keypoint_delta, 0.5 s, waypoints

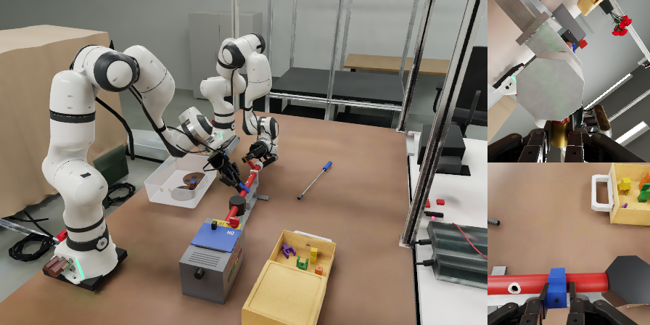R -17 745 1193, 59 78 -19, -30 -1 -95, 29. L 13 716 1380, -40 -13 -91, 73 -65 -23, 21. Camera 890, 0 47 88, 100 0 0

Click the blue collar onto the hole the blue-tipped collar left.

R475430510502501506497501492 L500500500485513505516486495
